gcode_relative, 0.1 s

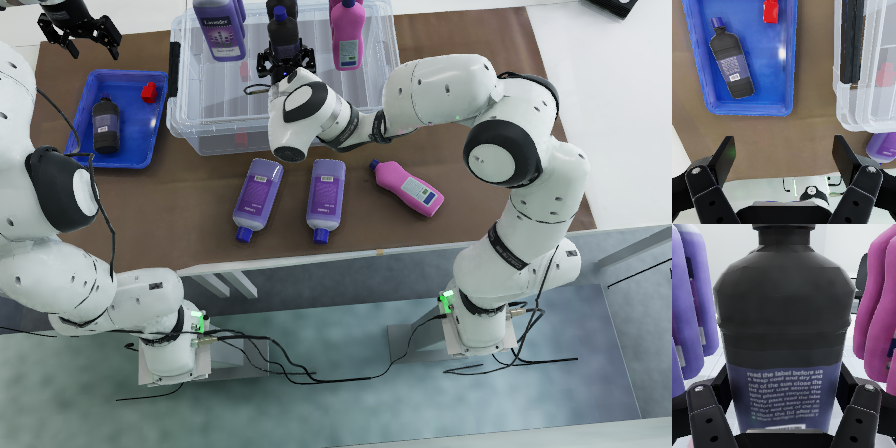R 609 38 259, 99 -1 -12, -1 -100 1, 72. L 543 460 332, -5 4 -100, -12 -99 -3, 87. Camera -195 -29 1110, 35 -2 -94, -9 -100 -1

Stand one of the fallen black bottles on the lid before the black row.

T1 G91 G1 X0.0 Y0.0 Z0.0 A0.0 B0.0 C0.0 S31.0
